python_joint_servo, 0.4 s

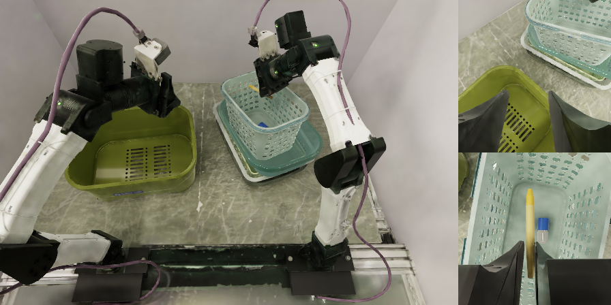R joints 18 116 134 -72 -12 -16, 433 -134 288, 49 38 -79, 62 -79 0, 9. L joints -23 75 89 -40 14 7, 330 122 368, 70 -57 -42, -63 -78 1, 45. Camera -124 -3 853, 51 -4 -86, -1 -100 4
right.servo_j([0.319, 2.027, 2.342, -1.259, -0.203, -0.283])
right.gripper.move(0.009)
left.servo_j([-0.410, 1.315, 1.559, -0.705, 0.237, 0.121])
left.gripper.move(0.045)

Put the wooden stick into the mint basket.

right.servo_j([0.308, 2.057, 2.438, -1.248, -0.199, -0.234])
right.gripper.move(0.000)
left.gripper.move(0.044)
